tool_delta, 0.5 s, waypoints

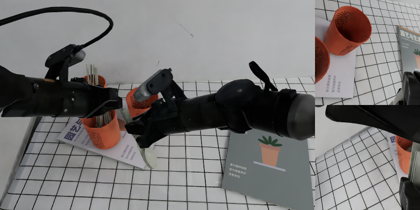R -65 381 289, -81 52 26, 44 25 86, 9. L -99 335 315, 56 64 53, 83 -49 -28, 1. Camera 580, -3 74 67, 100 4 0

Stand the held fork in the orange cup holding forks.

R500499500500500500491 L503495499510500516499
